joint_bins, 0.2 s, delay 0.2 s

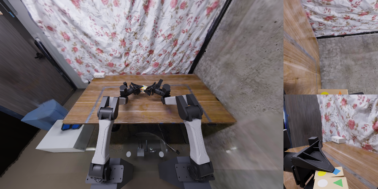R joints 10 142 91 59 -51 10, 574 -5 117, 48 87 9, 88 -47 -5, 46. L joints -7 148 99 53 45 -86, 593 30 119, 62 -78 4, -11 -3 99, 46. Camera 11 36 644, 69 0 -72, -2 -100 -1

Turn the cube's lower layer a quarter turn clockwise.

128 129 129 128 128 130 255 128 128 129 128 128 128 103
